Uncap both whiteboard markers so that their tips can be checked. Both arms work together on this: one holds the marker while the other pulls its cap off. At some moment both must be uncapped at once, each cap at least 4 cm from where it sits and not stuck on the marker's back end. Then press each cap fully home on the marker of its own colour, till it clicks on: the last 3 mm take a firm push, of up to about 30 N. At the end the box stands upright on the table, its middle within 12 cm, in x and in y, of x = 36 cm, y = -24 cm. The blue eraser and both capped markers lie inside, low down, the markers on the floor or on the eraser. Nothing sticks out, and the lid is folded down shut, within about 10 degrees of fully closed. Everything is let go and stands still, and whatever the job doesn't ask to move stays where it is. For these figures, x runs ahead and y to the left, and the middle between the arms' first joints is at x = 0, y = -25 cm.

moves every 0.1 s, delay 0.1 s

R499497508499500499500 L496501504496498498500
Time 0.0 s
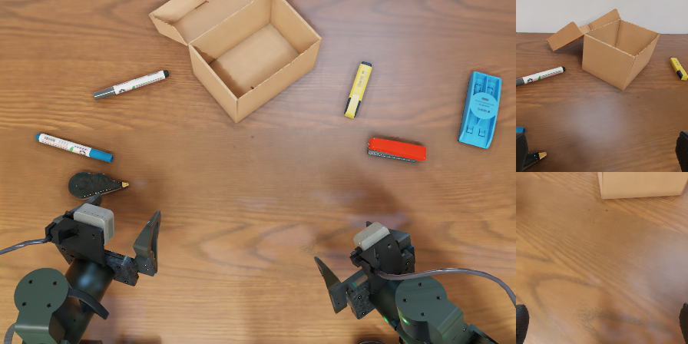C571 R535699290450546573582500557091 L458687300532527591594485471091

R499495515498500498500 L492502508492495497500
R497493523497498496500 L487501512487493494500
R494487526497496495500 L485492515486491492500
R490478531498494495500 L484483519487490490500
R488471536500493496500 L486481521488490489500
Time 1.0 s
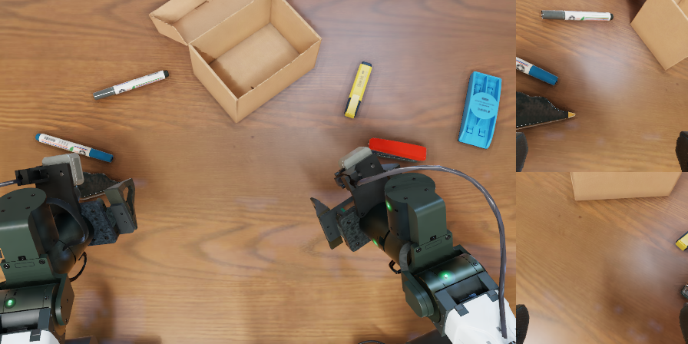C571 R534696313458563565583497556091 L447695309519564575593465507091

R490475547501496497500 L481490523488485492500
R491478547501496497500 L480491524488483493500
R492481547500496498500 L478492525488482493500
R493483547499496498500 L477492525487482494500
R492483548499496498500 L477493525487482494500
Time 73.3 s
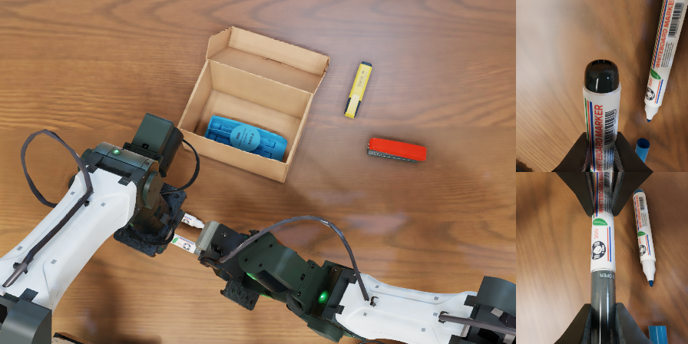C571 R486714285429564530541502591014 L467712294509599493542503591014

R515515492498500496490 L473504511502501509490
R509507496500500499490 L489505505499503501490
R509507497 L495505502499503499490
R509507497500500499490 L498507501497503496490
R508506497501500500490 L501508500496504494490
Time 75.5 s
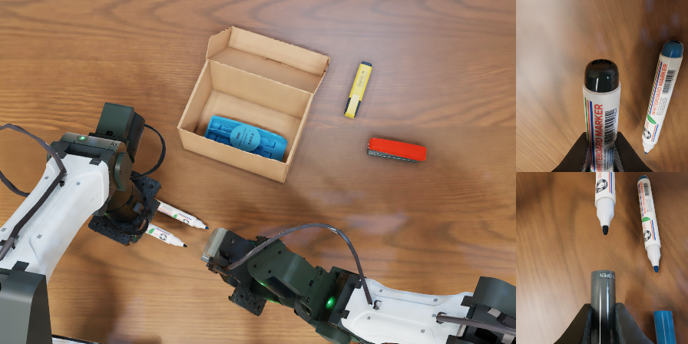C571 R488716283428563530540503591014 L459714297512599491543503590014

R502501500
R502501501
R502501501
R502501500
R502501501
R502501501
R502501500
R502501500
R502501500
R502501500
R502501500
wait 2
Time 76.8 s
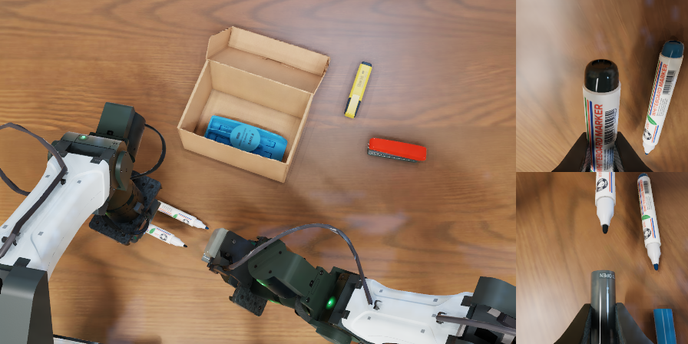C571 R488716283428563530540503591014 L459715297512599490543503590014

hold
L502500498
L505500496
L506501495
L507501493
L509501491499498500490
L508502489
L506502490
L503501490
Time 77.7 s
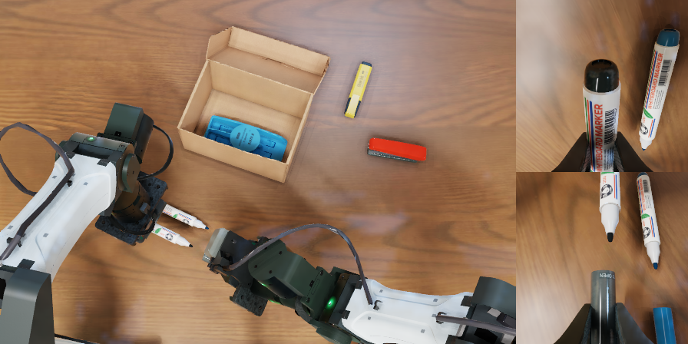C571 R488716283428563530541503591014 L462715297512599491543503590014

L501501490
L501502490
L501502490
L501502490
L501501490
L501502490
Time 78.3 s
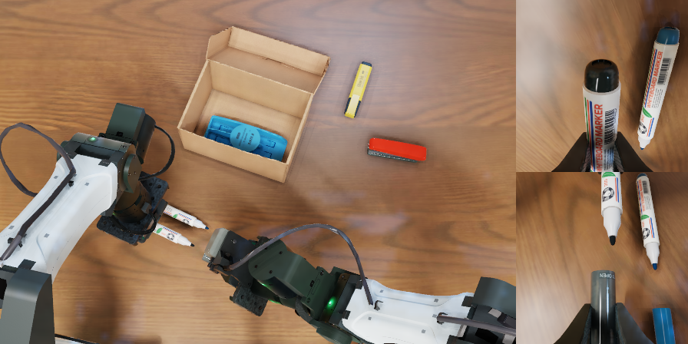C571 R488716283428563530541503591014 L462715297513599491542503591014

L500501492
L500501493
L500500493
L500500493
L500500494
L500500494
L500500494
L500500494
L500501493
L500501494
L500501496
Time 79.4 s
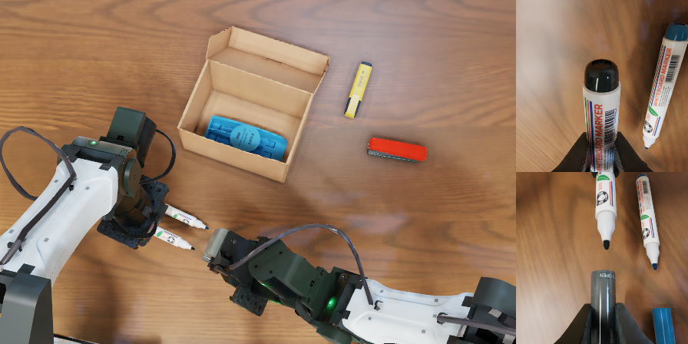C571 R488716283428563530541503591014 L462715296512599491542503591014

L500500497
L500500497
L500500497
L500500497
L500500497
L500501497
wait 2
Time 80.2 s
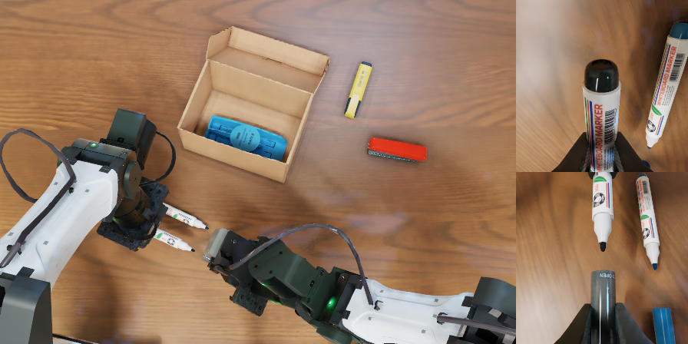C571 R488716283428563530541503591014 L462715295512599491542503591014

hold
L502500499
L504499498
L506499497
L507499497
L509500496
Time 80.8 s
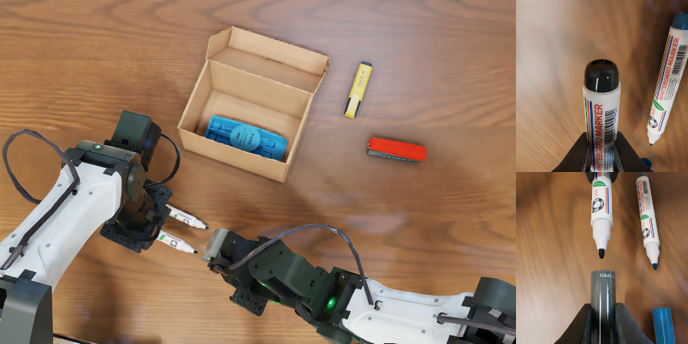C571 R488716283428563530541503591014 L464715294512599491542503590014

L510500495
L512500494
L512501493
L510501494
L510501495
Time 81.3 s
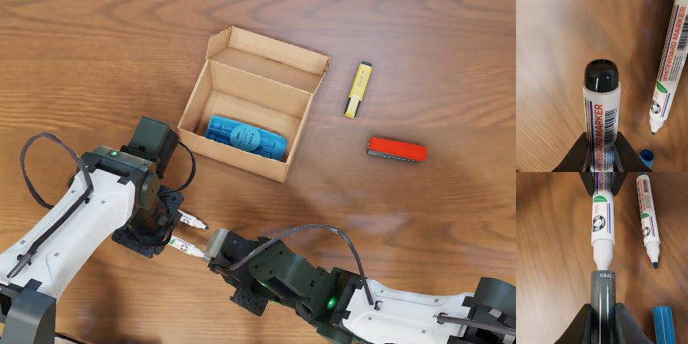C571 R488716283428563530541503591014 L468715293511599491542503591015

L509500495
L509500495
L508500496
R499499501 L509500495499501497490
R499499501 L509500496498501497490
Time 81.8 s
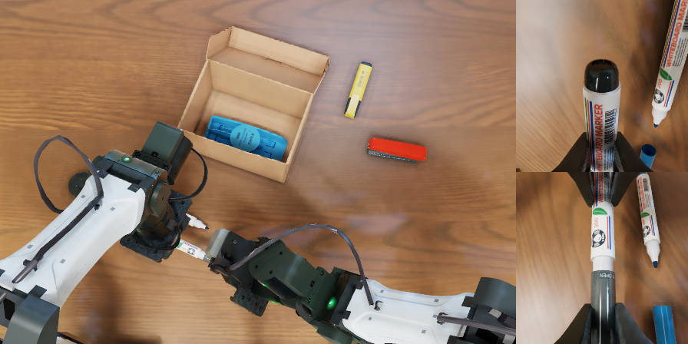C571 R488716283429563530541503591014 L471715291510599491542504591015

L507500496498501497490
L506500497498501497490
L505500498498501497490
L505500498498501497490
L505500498498501497490
L505500498499501497490
L505500498499501497490
L505500498498501497490
L505500498498501497490
L505500498498501497490
L505500498499501497490
L505500498499501497490
L504500498498501497490
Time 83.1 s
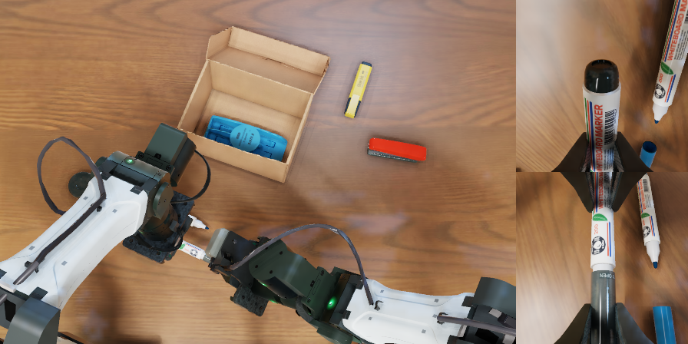C571 R488716283428563530541503591014 L472715291511599491542503591015

L504500498498500497490
L504500498499500497490
L504500498
L503500498
L503501498
L503501498
L503501498
L503500498
L503500498
L503500498
L503500498
L503501498
R497496502501500501490 L508500496497501496490
R494491503501500502490 L512498493496501493490
R490485505502500504490 L519497490495502490490
R486479507503500507490 L526495487493503486490
R483475509504500508490 L531493484491503483490
R481471510505500509490 L535492482490503481490
R479468511505500510490 L539491480490504479490
R479467511506500510490 L540491480489504478490
R477465512506500511490 L542490478489504477490
R476463513506500512490 L543489478488504477490
R475461513507500512490 L545488476488504475490
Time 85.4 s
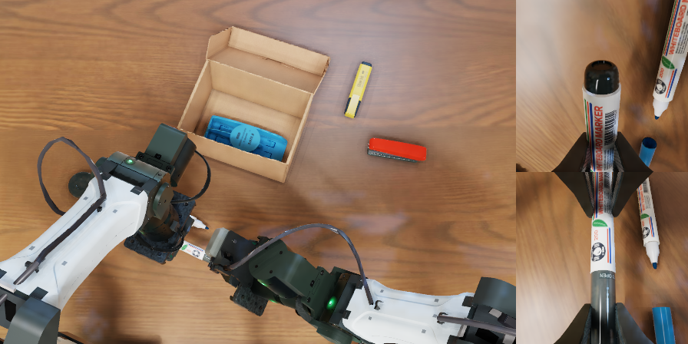C571 R488716283428563530541503591014 L472715291513599491542503591015

R474458514507500513490 L548487475487505474490
R472456515508500514490 L550486473486505472490
R472456515507500514490 L550486473486505472490
R472457515507500514490 L550486474486505472490
R472456515507500514490 L550486473486505472490
R472456515507499514490 L550486473486505472490
R472456515507499514490 L550486473486505473490
R472457514507499514490 L550486473486505473490
R472456514507500514490 L550486473486505473490
R472456514508500514490 L550486473486505472490
R472456514508500514490 L550486473486505473490
R477463512506500511490 L542488478488504477490
R481470510505500509490 L534491482490503481490
R487479506504499506490 L522494488494502488490
R493488503502499503490 L510497494497501494490
R497494501501500501490 L504499498498501497490
R500499499500500500490 L498501501500500501490
R500499499500500500514 L498501501
R501500499 L498501501
R502499498500499500519 L497500501
R504499496499499499509 L492500502501500504490
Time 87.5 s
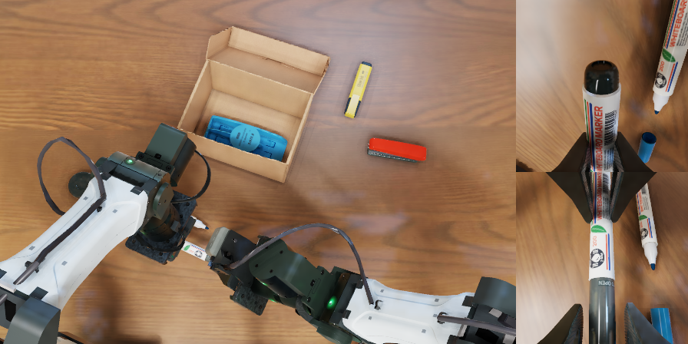C571 R488716284428563530541503591028 L474714290515598490542503591014

R511498493499499499509 L488498506502501505490
R518495490499499500506 L485495508502501505490
R523495487 L489487518505499504490
R527502484498498498500 L495479529508498503490
R520506486498498497500 L504472540512497501490
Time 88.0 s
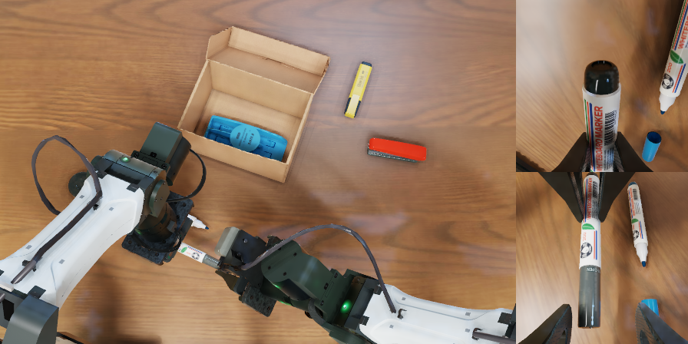C571 R492712283427561532542503591039 L473713290516598488542504591014

R513508489498498497500 L509470543513496501490
R510510490498498497500 L510473541511495502490
R511512491498498496500 L511474540510494502490
R511513492498497497500 L512476540510493502490
R511513493498497497500 L514476540510493502490
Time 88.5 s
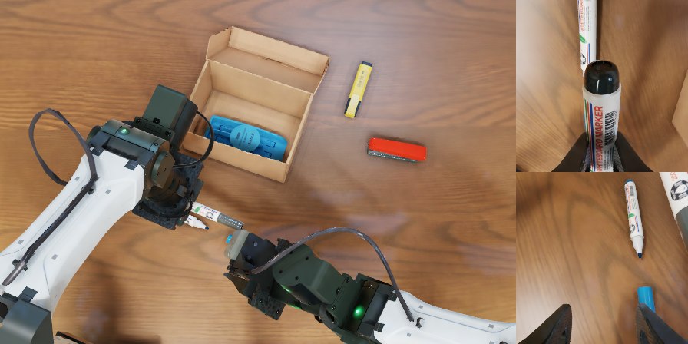C571 R494711282427560533543502590039 L479702304522598503539489592014

R516517498498497497500 L514479542510494504490
R519521502498497497500 L513483545510494506490
R521525503498496497500 L510486545510494507490
R521529500497494496500 L507491548509494510490
R522529499497493496500 L506494551510495512490
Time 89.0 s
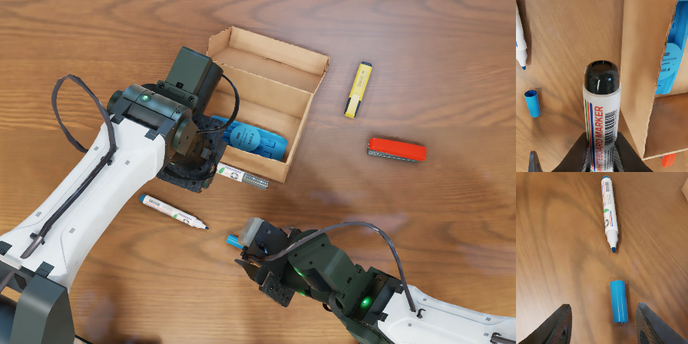C571 R498712288428559537546501589039 L487696316525596511535480592014

R521528498497493496500 L506497552509496513490
R515522492496493497500 L504498551509496514490
R508517485496492497500 L503498549509496514490
R504513483496493498500 L501498544509497513490
R504512484496494498500 L499498538509497512490
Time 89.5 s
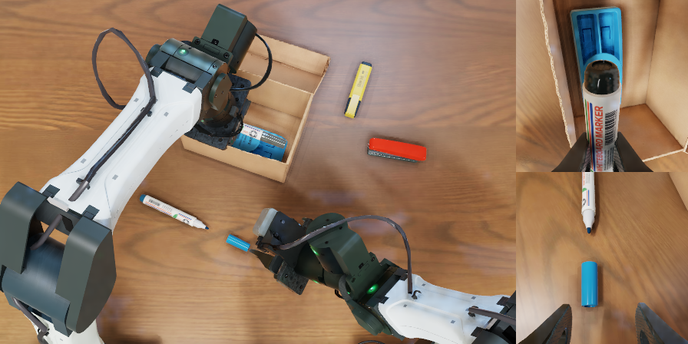C571 R504718293428560536545500589039 L495695335518597518536476590014

R505513485495495497500 L495498529507497511490
R505513486495496497500 L494499525507497511490
R505513486495496497500 L495499524506497510490
R505512486496497498500 L495499524506497510490
R505512486496497498500 L494499522506497509490
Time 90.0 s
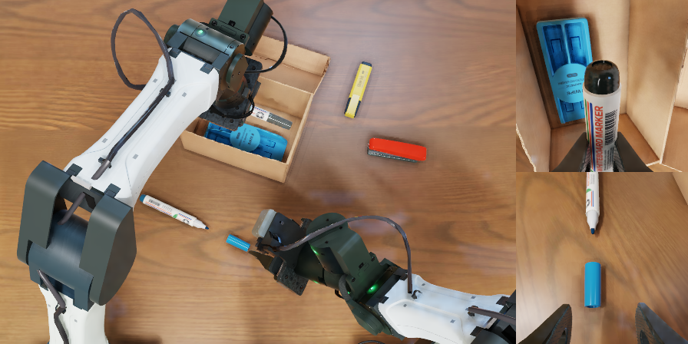C571 R504718292428559535543500590039 L497695342513597522537475590014

R506513486495497497500 L494499521506497509490
R506513486495497497500 L494499520506498509490
R506513486495497497500 L494499520506498509490
R505512487495497497500 L494500518505498509490
R505513487495497497500 L493500516505497509490
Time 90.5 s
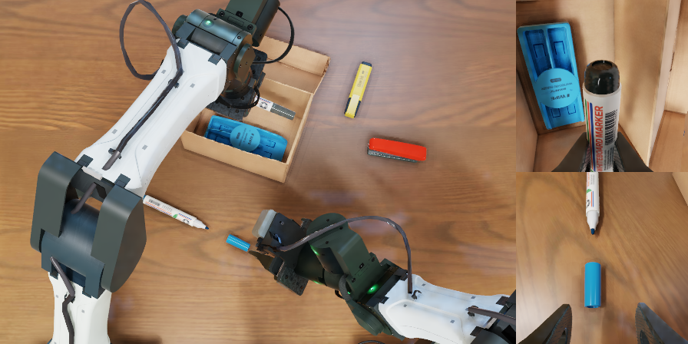C571 R504718292428559535543499590039 L498694346512596524537473589014

R505512487496497497500 L492500514505498508490
R505512487496497498500 L491500512504498508490
R505512487496497498500 L491499511504498508490
R505512487496497497500 L491499512504498508490
R506513486495497497500 L491500512505497508490
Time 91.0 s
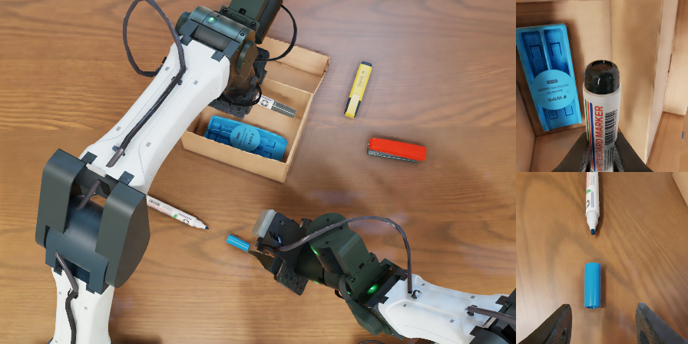C571 R504718292427559535543499590039 L498694347511596524537474589014

R506512486495497497500 L491500512505498507490
R505512486495497497500 L491501511504498507490
R505512487496497498500 L491501511504498507490
R505511487496497498500 L492501511504498507490
R505511487496497498500 L492501511504498507490
